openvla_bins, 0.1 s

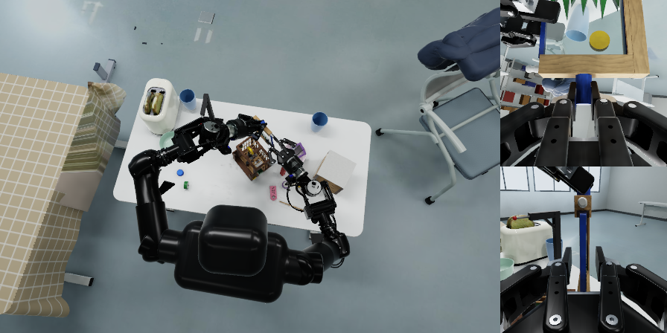R 86 -110 1265, -63 -75 20, 78 -61 14, 29. L 49 -167 1203, 72 -24 65, -59 -70 40, 16. Camera 1444, -1 -28 -96

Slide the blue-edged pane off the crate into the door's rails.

128 129 128 128 128 128 88 128 128 128 128 128 128 9
